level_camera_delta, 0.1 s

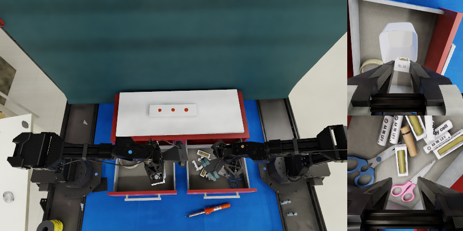R 209 922 187, -6 100 -1, -53 -2 85, 36. L -68 828 153, 6 100 0, 19 -2 -98, 18. Camera 1012, 0 91 41, 100 0 0

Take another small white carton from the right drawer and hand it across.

R508513500499499497501 L493515504500497505486
